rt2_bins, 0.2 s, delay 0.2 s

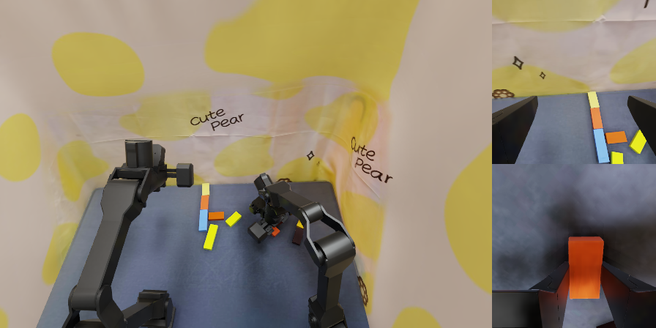R 298 -93 16, 1 0 -100, 70 -71 1, 23. L 344 231 288, 76 0 -65, 1 -100 0, 86. Camera -98 -28 877, 63 4 -78, 5 -100 -1

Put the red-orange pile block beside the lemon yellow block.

0 128 130 140 128 128 128 210 128 128 128 128 128 128 1
